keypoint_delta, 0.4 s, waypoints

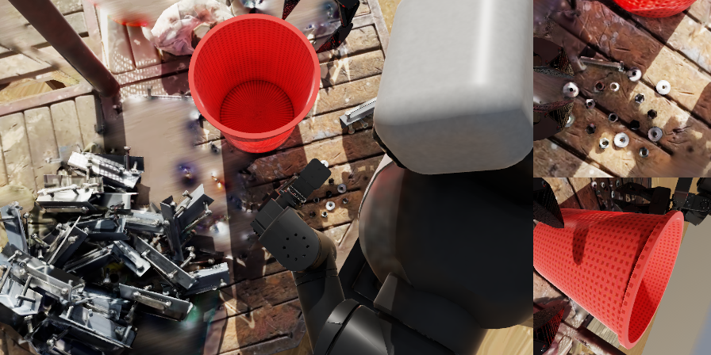R 63 995 482, -67 33 -67, -75 -34 57, 92. L 46 1142 142, 13 97 19, 73 4 -68, 28. Camera 1162, 0 98 18, 100 0 0

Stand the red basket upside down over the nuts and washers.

R500500499496498503503501498 L500500501503500498497499505
